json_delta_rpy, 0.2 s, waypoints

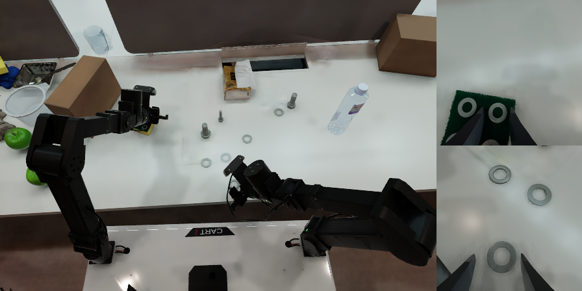R 189 -94 27, 45 47 -76, 72 -69 0, 48. L 479 201 36, 67 -14 -73, -21 -98 0, 27. Camera -130 -44 832, 50 0 -87, -3 -100 -2

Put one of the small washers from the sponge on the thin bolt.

{"right": {"position": {"x": -0.1, "y": 0.0, "z": 0.0}, "rotation": {"roll": 0.1, "pitch": 0.0, "yaw": 0.0}, "grip": 0.56}, "left": {"position": {"x": -1.0, "y": -0.4, "z": -2.7}, "rotation": {"roll": 0.0, "pitch": 0.0, "yaw": -0.1}, "grip": 0.00}}
